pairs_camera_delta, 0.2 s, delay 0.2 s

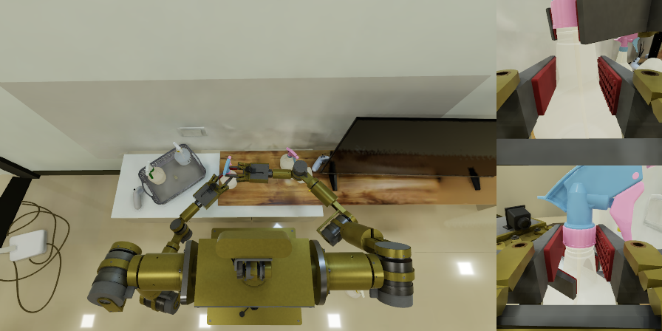R -99 31 1277, -99 -4 12, 9 -90 42, 30. L -104 49 1310, 66 -66 35, 75 61 -26, 36. Camera 1410, -2 -39 -92

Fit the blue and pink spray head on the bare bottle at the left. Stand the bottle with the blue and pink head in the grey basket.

R: position x=+0 y=+0 z=+0 grip=+15 | L: position x=+5 y=+1 z=-3 rotation rx=+0.4 ry=+0.3 rz=+0.6 grip=-36
